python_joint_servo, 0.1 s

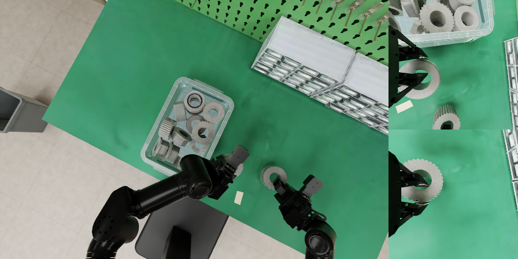R joints -43 -26 40 -62 -94 55 -51, 578 -216 80, 35 1 -94, -16 -98 -7, 39. L joints -58 22 -65 -69 111 55 55, 557 64 140, 35 -11 -93, -20 -98 4, 34. Camera 567 216 967, 7 3 -100, 43 -90 0
right.servo_j([-0.756, -0.450, 0.696, -1.083, -1.642, 0.956, -0.898])
right.gripper.move(0.039)
left.servo_j([-1.021, 0.386, -1.129, -1.206, 1.945, 0.955, 0.968])
left.gripper.move(0.034)

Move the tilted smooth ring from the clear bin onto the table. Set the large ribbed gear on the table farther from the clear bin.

right.servo_j([-0.821, -0.427, 0.721, -0.961, -1.596, 0.963, -0.815])
right.gripper.move(0.000)
left.servo_j([-0.994, 0.352, -1.151, -1.156, 1.893, 0.923, 0.889])
left.gripper.move(0.000)
